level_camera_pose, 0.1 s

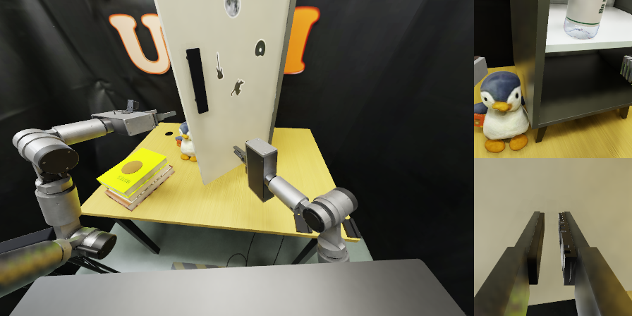R -5 332 401, -49 16 86, 8 99 -14, 10. L -270 249 516, 44 22 87, 90 -13 -43, 91. Base. Head -2 42. Camera 634, -1 67 74, 100 1 0
R499583350451516586508599486010 L432562379544522587590487457091 B500500500 E500500

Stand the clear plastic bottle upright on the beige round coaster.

L434562379545521587589488457092
